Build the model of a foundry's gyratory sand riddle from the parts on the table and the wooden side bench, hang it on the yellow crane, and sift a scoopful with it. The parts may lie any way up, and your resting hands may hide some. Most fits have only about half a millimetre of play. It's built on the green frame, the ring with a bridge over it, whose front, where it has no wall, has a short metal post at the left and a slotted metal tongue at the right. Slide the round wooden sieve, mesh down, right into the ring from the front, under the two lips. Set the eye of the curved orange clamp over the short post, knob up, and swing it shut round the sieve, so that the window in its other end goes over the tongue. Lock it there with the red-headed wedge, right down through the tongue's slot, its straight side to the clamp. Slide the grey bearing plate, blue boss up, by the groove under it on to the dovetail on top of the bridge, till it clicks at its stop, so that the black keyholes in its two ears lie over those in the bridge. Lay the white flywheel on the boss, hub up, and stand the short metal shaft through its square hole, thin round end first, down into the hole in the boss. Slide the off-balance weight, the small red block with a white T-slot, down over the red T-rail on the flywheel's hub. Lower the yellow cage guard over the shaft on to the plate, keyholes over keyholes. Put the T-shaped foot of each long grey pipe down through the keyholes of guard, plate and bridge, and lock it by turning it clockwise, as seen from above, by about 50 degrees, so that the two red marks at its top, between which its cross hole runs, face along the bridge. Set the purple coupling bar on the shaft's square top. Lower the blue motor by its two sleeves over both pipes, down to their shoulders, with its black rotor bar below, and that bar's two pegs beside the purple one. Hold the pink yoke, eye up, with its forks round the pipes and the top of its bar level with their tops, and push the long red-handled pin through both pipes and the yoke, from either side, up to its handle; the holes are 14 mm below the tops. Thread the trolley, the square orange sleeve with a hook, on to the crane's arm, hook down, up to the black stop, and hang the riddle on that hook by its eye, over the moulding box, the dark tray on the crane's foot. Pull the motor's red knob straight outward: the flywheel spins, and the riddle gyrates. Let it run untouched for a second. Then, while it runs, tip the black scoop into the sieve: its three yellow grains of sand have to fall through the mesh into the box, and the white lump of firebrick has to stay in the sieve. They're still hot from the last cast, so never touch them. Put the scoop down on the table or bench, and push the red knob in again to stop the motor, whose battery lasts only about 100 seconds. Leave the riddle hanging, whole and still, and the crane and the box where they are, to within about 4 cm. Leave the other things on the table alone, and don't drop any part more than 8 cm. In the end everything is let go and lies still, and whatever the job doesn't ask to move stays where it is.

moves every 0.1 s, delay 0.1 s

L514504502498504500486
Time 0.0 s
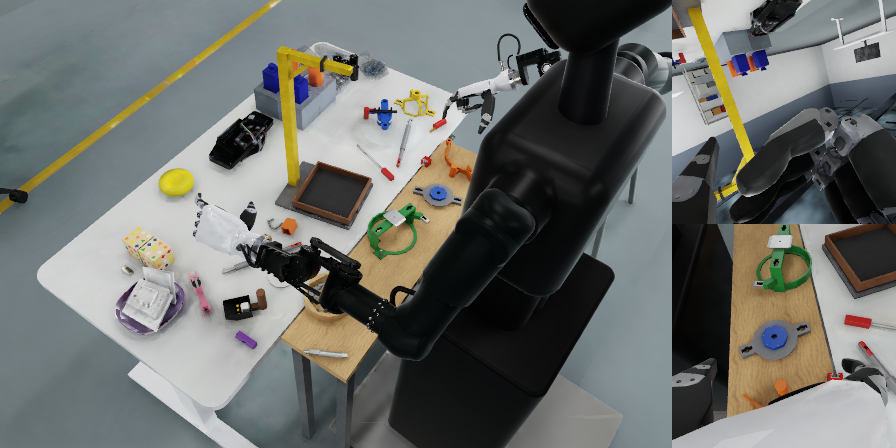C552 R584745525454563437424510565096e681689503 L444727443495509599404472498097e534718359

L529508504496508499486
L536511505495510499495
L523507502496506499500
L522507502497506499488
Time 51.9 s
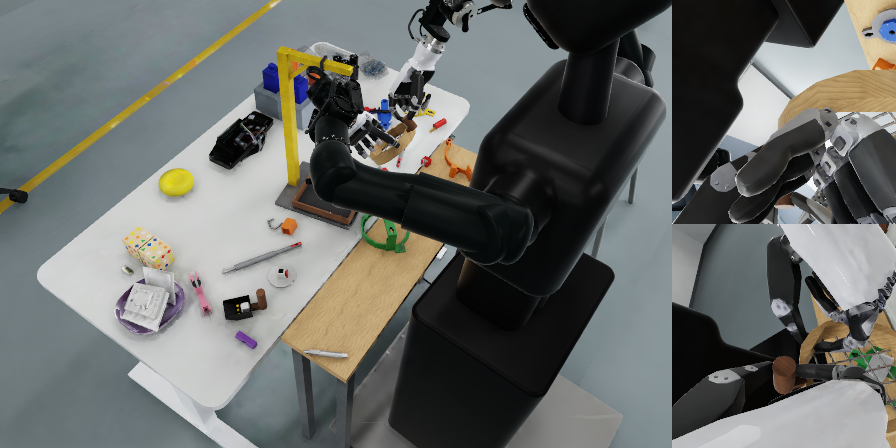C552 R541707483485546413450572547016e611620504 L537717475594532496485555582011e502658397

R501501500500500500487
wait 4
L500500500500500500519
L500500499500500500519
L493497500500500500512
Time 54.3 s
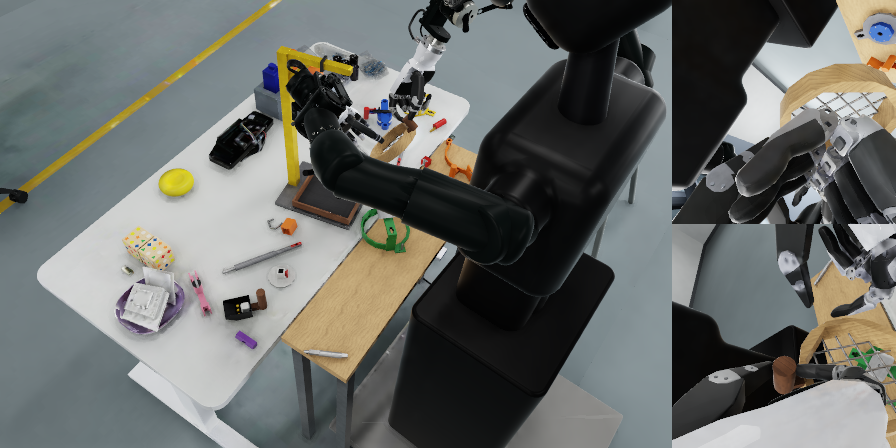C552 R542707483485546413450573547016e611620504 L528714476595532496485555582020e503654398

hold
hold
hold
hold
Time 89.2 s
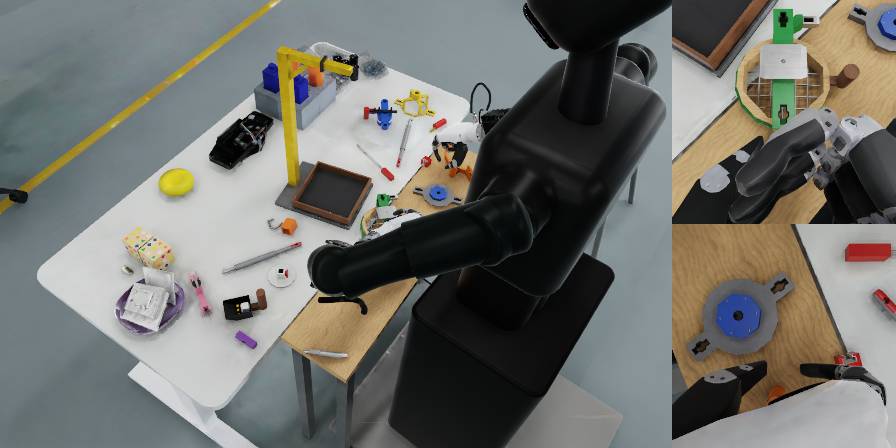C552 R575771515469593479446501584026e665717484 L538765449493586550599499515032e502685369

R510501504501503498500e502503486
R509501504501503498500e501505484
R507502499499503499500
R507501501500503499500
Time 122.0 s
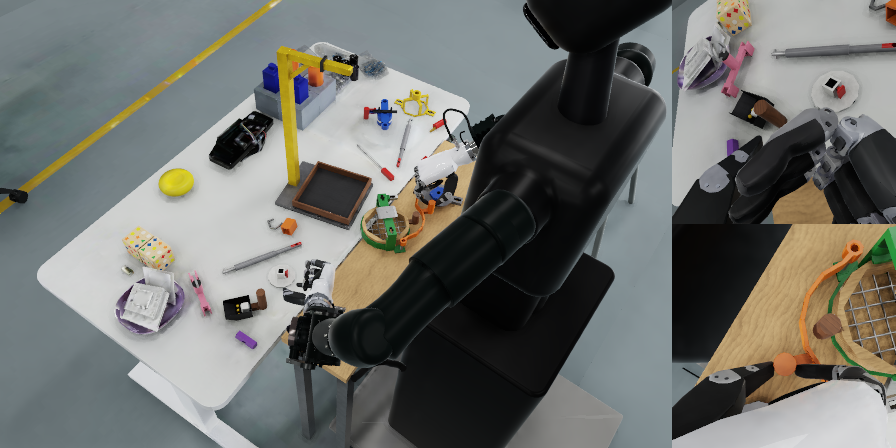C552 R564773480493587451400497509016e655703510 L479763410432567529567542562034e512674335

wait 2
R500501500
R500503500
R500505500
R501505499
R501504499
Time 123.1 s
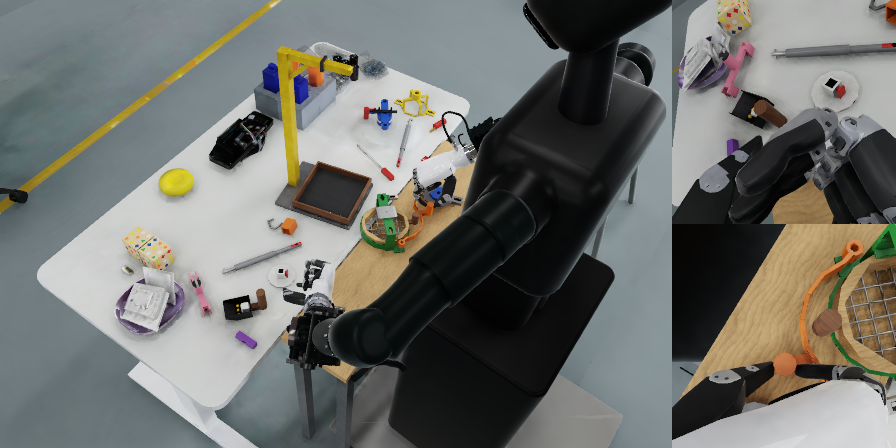C552 R563776480493587451401497509016e654704510 L479763410432567529567542562034e512674335

R501504499e496498503
R500503502
R500504502
R501505501
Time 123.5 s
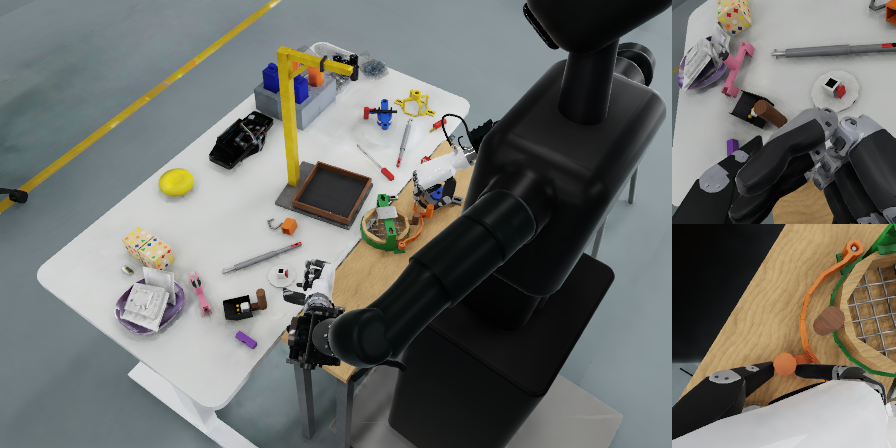C552 R564777480493587451401497510016e653704510 L479763410432567529567542562034e512674335

R500505500
R500505500
R501503499
R501501499
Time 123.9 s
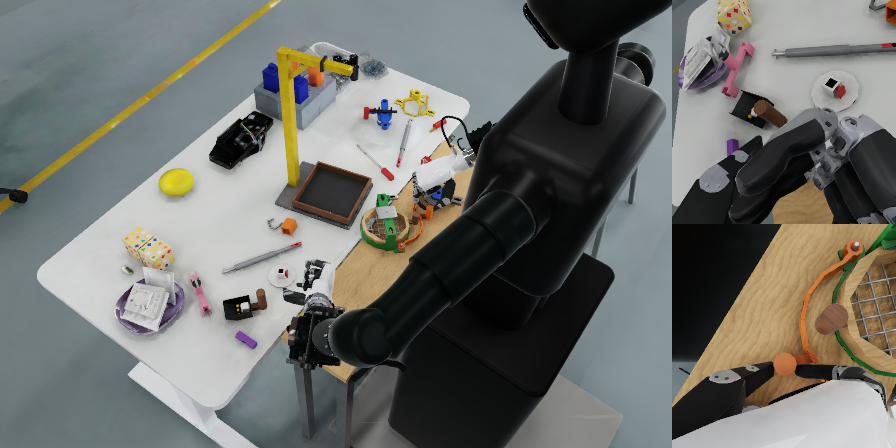C552 R564779480493587451401497510016e653705510 L479763410432567529567542562034e512674335

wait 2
L512495508501502497500
L524490515502505493500
L525488517503505493500
L524491517503505493500
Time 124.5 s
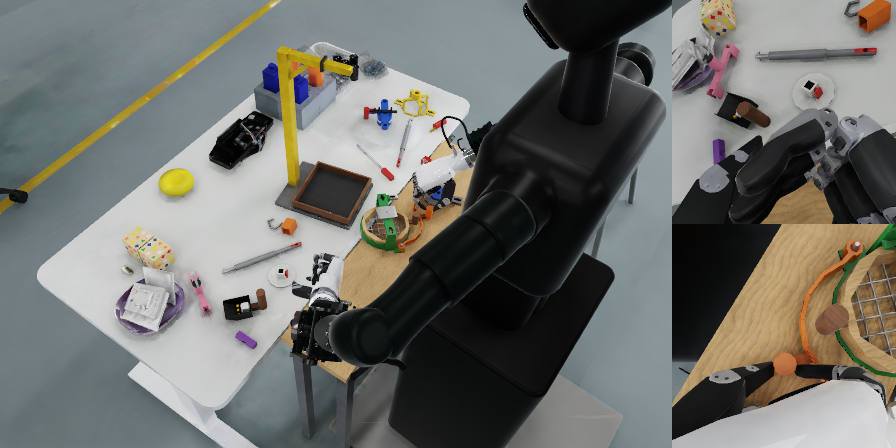C552 R564779480493587451401497510016e653705510 L485761414437571533572536560034e512674335

L528495519502507492500
L527496520502507493500
L528498520502507494500e500510503
L530499520502508493500e500512505
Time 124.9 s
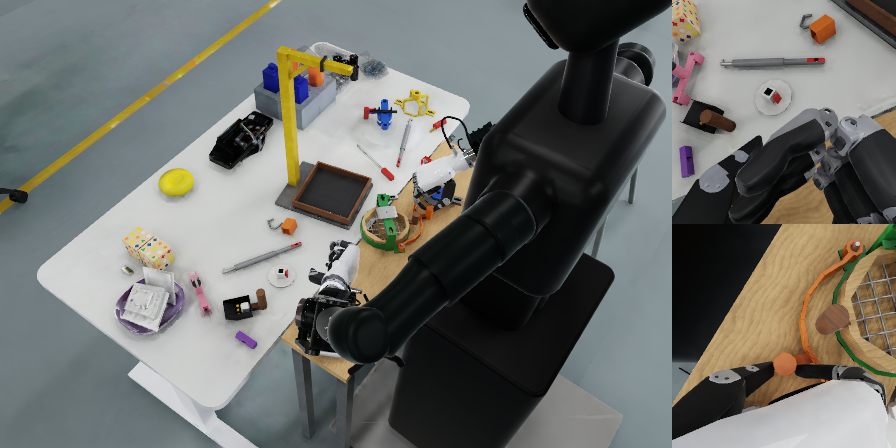C552 R564779480493587451401497510016e653705510 L496759422448575540580527554034e511675336

L529500519501507493500
L528500520501508494500
L530501521501509494500
L528502519501508494500
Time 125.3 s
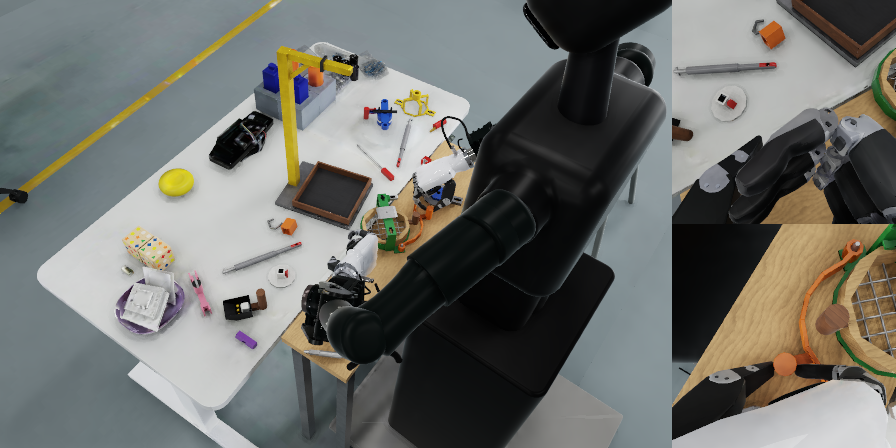C552 R564779480493587451401497510016e653705510 L508759430460579546587518545034e511679339

L527503519500508494500
L528504520500509495500
L526504519500509496500
L527505518499509496500e492508523
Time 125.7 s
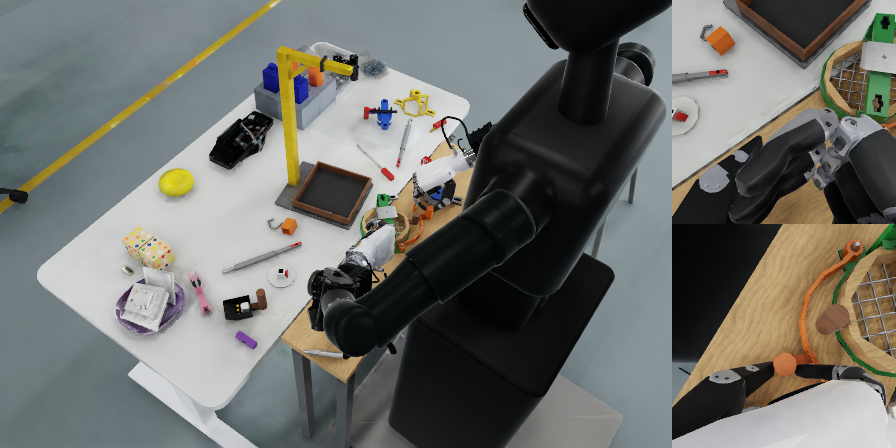C552 R564779480493587451401497510016e653705510 L519761438472582551593510534034e509685345

L527506519499509496500e491507526
L524506518500509497500
L515504511500506498500
L512505508499504499500
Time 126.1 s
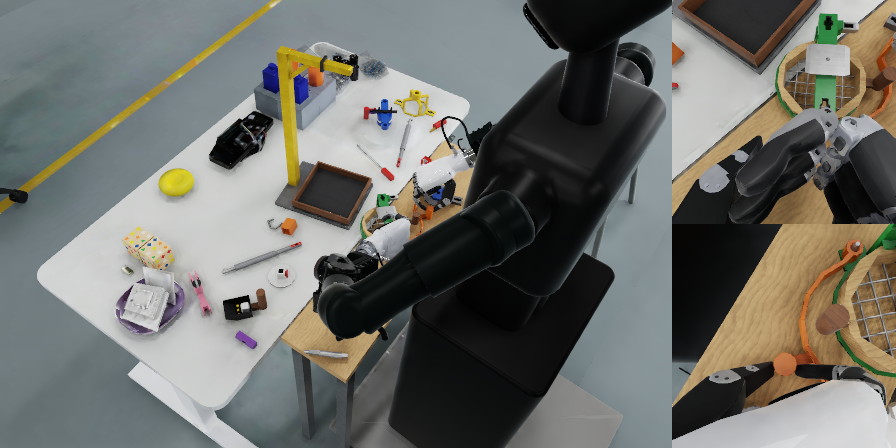C552 R564779480493587451401497510016e653705510 L529763445483583553597505523034e506688354

L511507508499504499500e495501517
L512506508499504499500e494500519
L508505507499503500500
L507504505500503499500
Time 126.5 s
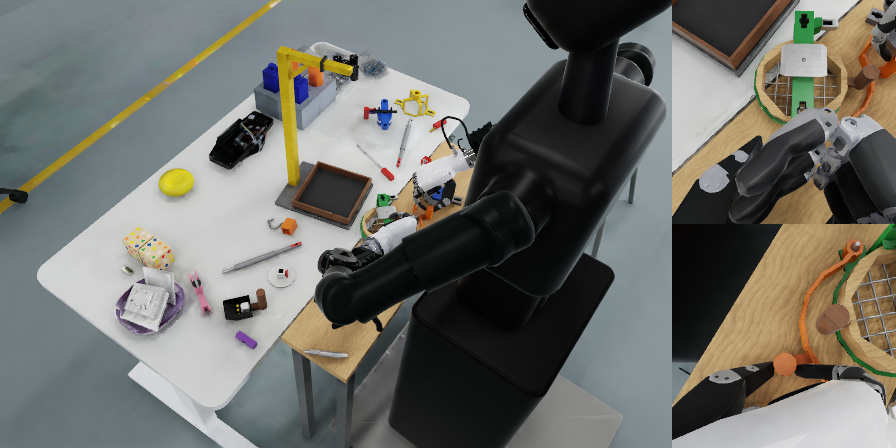C552 R564779480493587451401497510016e653705510 L534765448487584553598504518034e505689360

L505504504
L505503504500502499500e496498512
L506504504499503500500e496496514
L504503504
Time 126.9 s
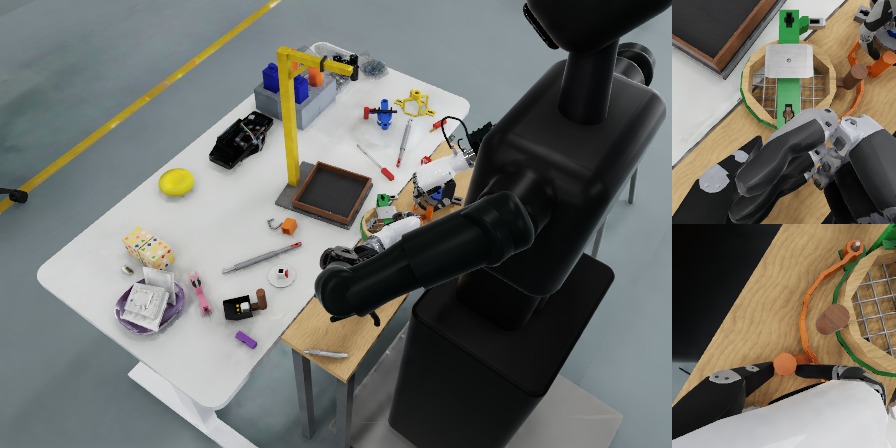C552 R564779480493587451401497510016e653705510 L537767449490584553599502515034e505690363

L503502503500501500500
L502502501
Le498498505
Le498497504
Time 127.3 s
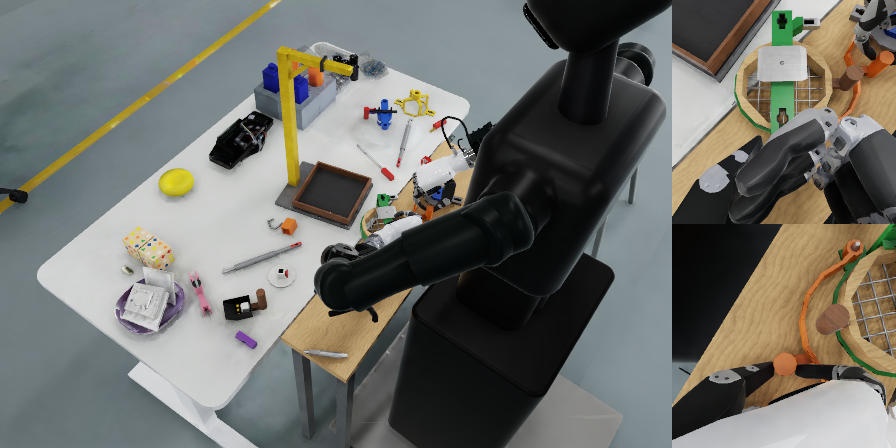C552 R564779480493587451401497510016e653705510 L538768450491584553599502513034e504690366

hold
hold
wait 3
L499504503498500499500
L499509505497499498500
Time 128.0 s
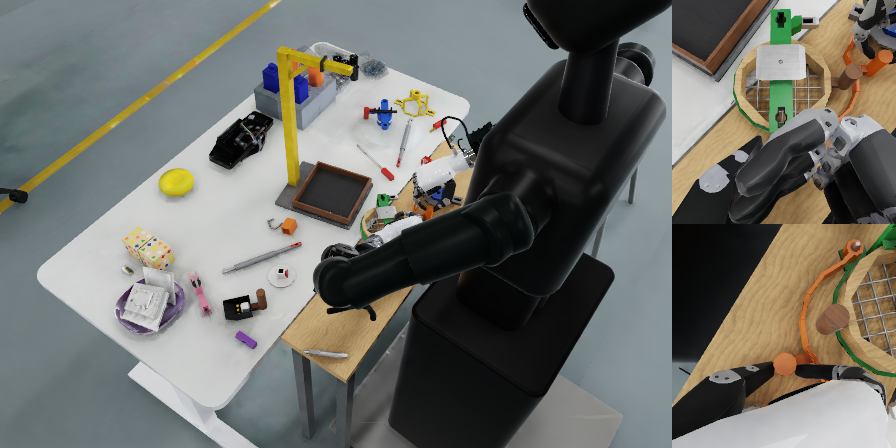C552 R564779480493587451401497510016e653705510 L538768451491585552599502513034e504690367

L500510505498499498500
L501509503
L501507503499500499500
L501507502
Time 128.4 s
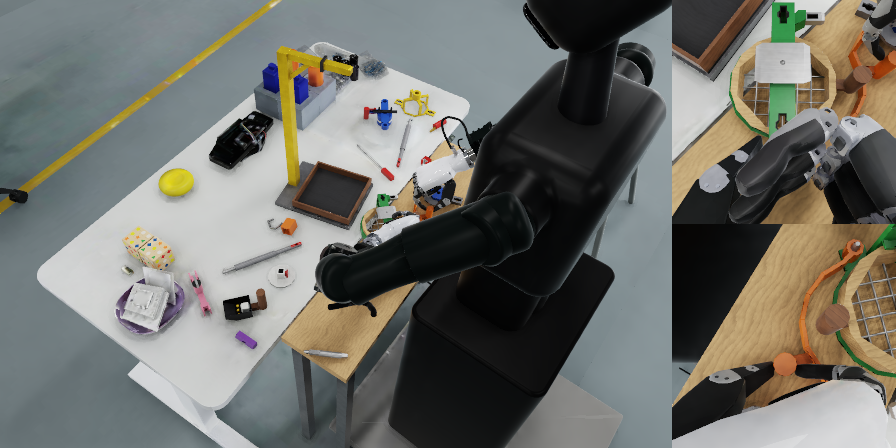C552 R564779480493587451401497510016e653705510 L537771453492586550599501515034e505692370

L500506503
L500507503
L500505503
L500502501499500500464
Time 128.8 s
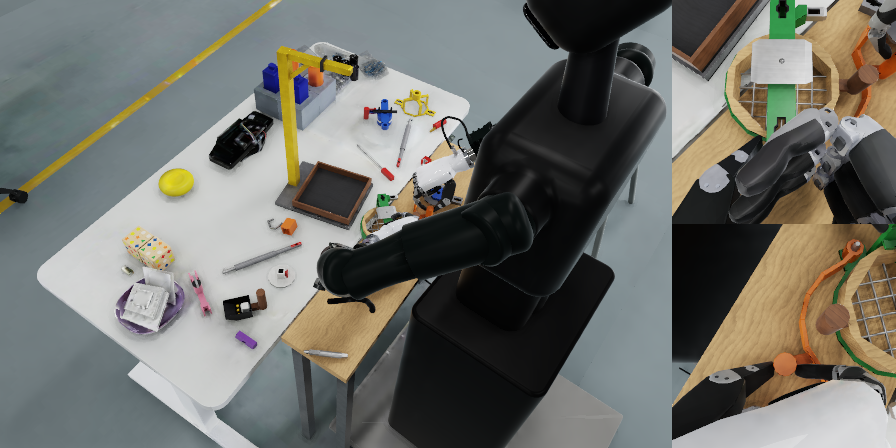C552 R564779480493587451401497510016e653705510 L537774454492586550599500515034e505692374

L500500500500500499464
L502500499500501499483
L501500500500501500483
L501499500500500500483
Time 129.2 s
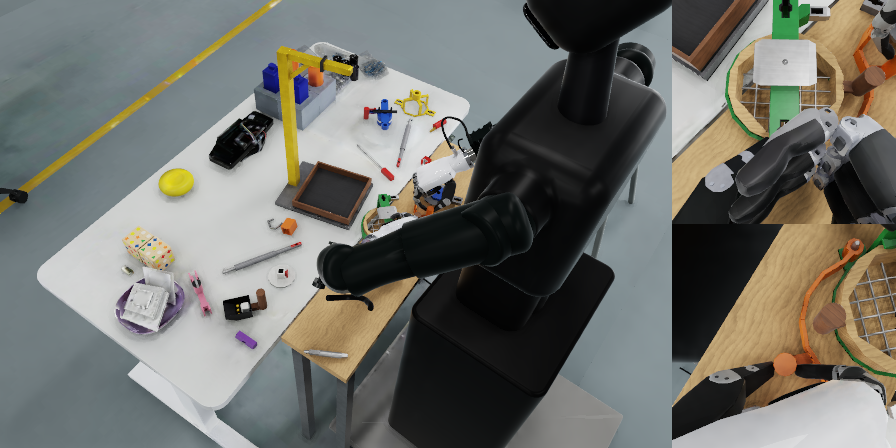C552 R564779480493587451400497509016e653705510 L537774454493586550599500515021e505692375

hold
hold
hold
hold
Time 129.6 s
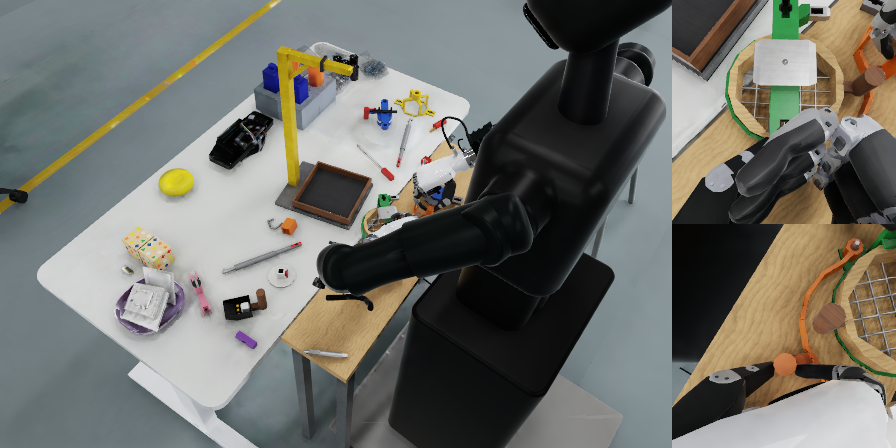C552 R564779480493587451400497509016e653705510 L537774454492587550599500515021e505692375

R498500502500499500490
R497500503500497500490
R495500504500496500490
R496500503500497500490
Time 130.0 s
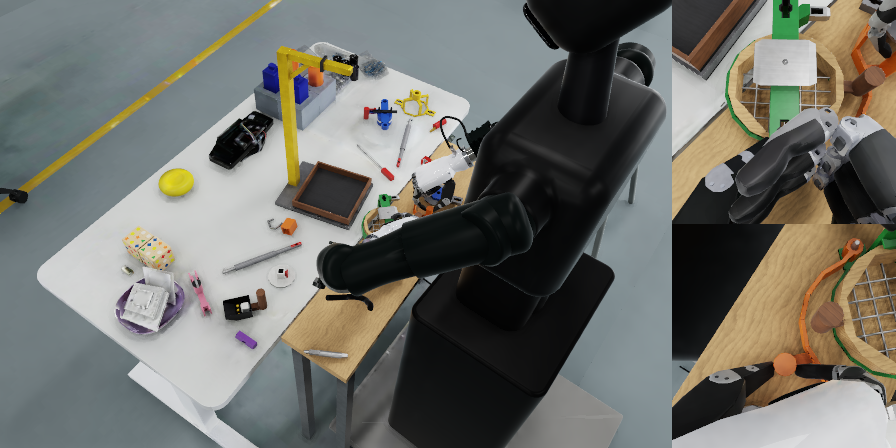C552 R563779480494587451400497507016e652705510 L537774454493587550599500515021e505692375

R496500503501497500490
R496500503501496500490
R495500504501496500490
R496500503500497500490
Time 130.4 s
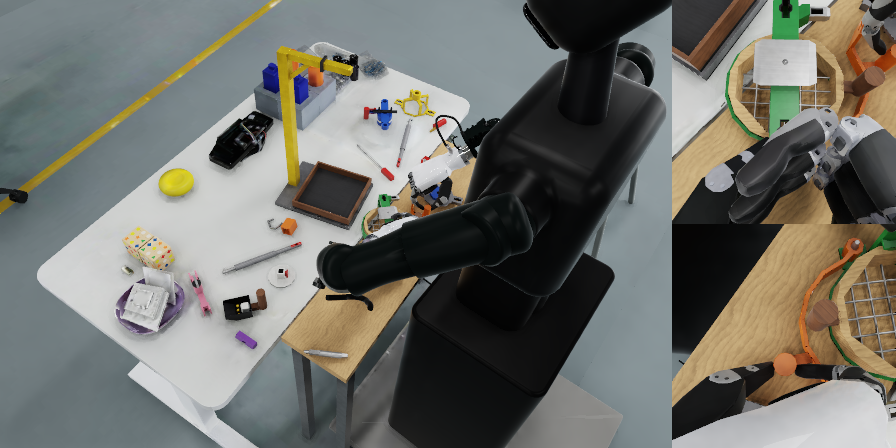C552 R562779481497587451400497502016e650704511 L537774454493587550599500515021e505692375

R496500503500496500490
R495500503500496500490e490496506
R495500503501496500490
R495499503501496500490
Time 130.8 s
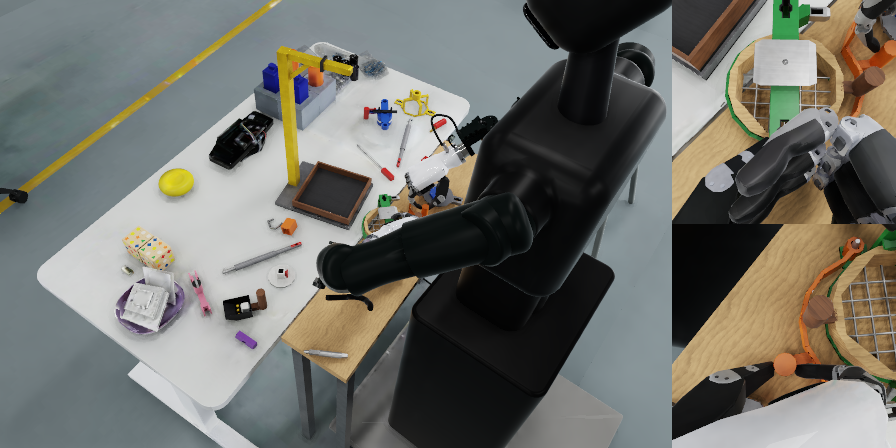C552 R561780482499587450400498497016e647704513 L537774454493587550599500515021e505692375

R496499503500497500490
R495500503500496500490
R495500503500496500490
R496499502501497500490
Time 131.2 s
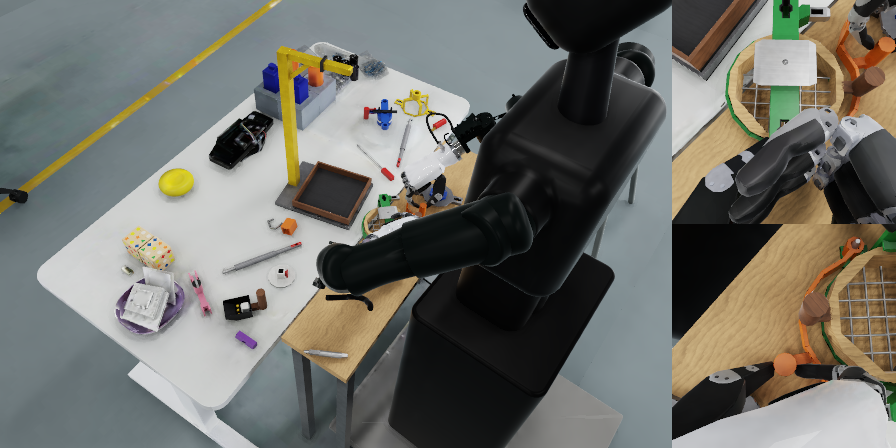C552 R559779483502587450400498492016e644703514 L537774454493586550599500515021e505692375

R496499502501497500490
R495500502500496500490
R495500502500496500490
R496500502500496501490
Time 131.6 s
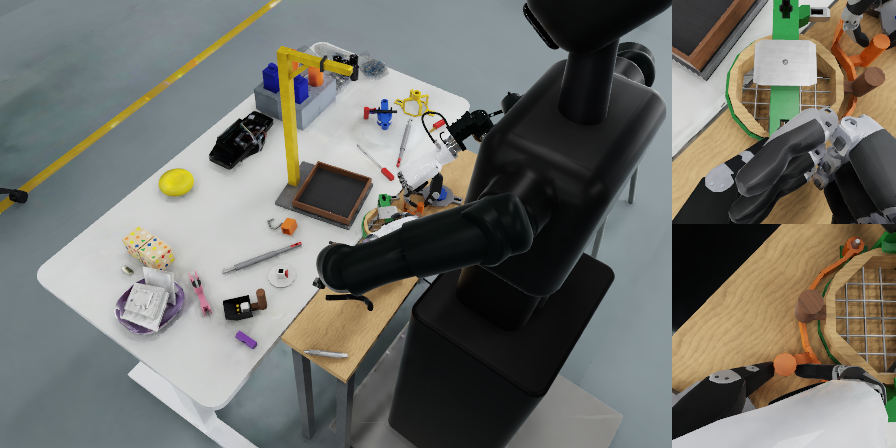C552 R558779484504587451401498487016e642703514 L537774454493586550599500515021e505692375

R497500501
hold
hold
hold
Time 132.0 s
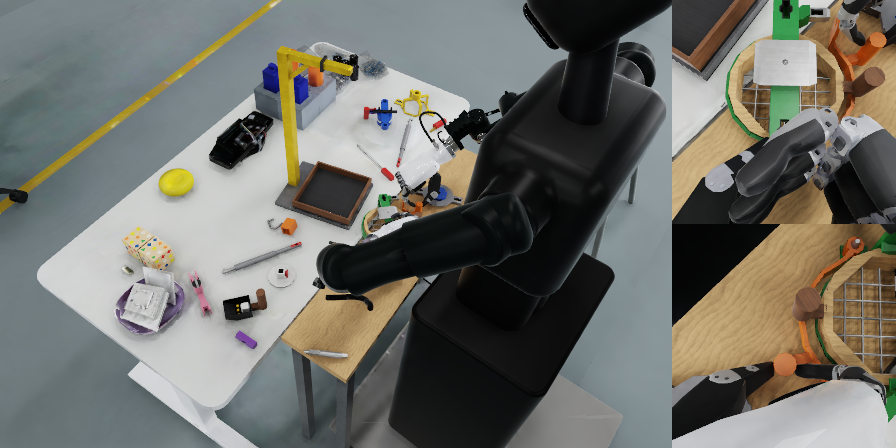C552 R557779484505587451401497485016e641703514 L537774454493586550599500515021e505692375

R501499499502500499490
R503499499
R502499499
R502500499
R502501499
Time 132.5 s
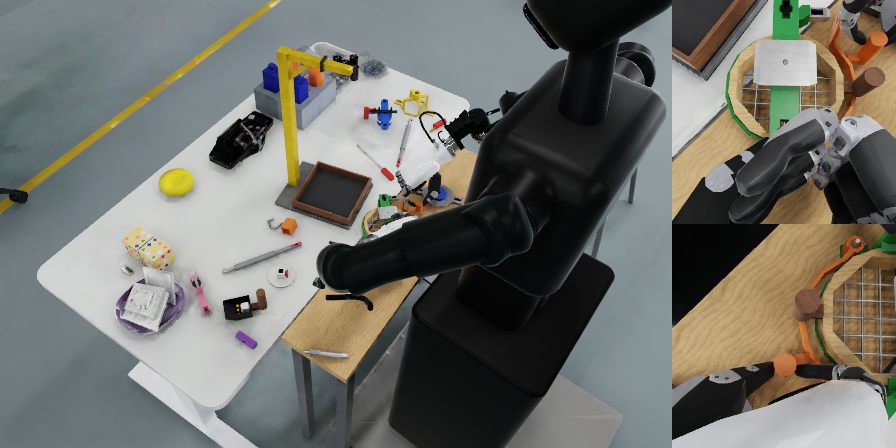C552 R557779484505588452401498485016e641702515 L537774454493586550599500515021e505692375

R502501499
R502501499
R502501499
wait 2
R499500500501499500490
R498500501501497500490
R496500501500496500490
R495500502500497500490
